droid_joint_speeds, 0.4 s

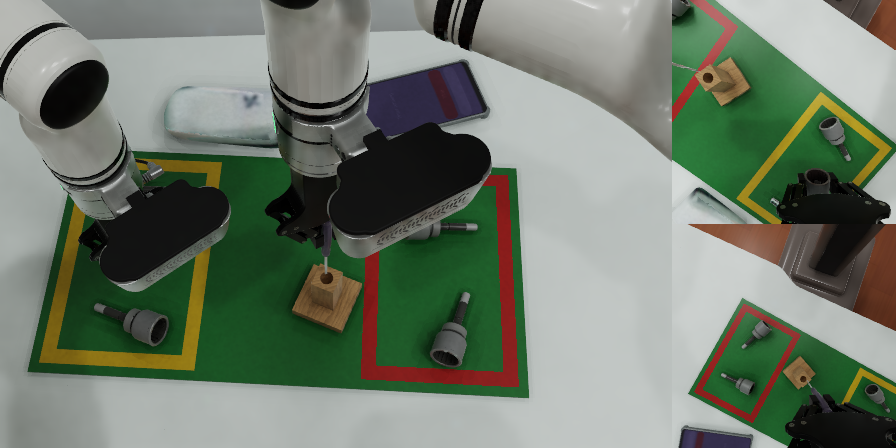R joints 94 97 -138 -48 93 89 -147, 363 -18 189, -1 1 -100, -39 92 1, 10. L joints -68 -92 138 57 -73 -76 102, 410 160 87, 8 5 -100, -52 85 0, 30. Camera 100 -4 763, 42 -4 -91, -9 -100 0

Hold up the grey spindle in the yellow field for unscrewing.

[-0.06, 0.04, -0.02, -0.01, -0.03, -0.07, 0.02, 1.00, 0.00, 0.00, 0.00, -0.01, 0.00, 0.00, 0.01, 1.00]
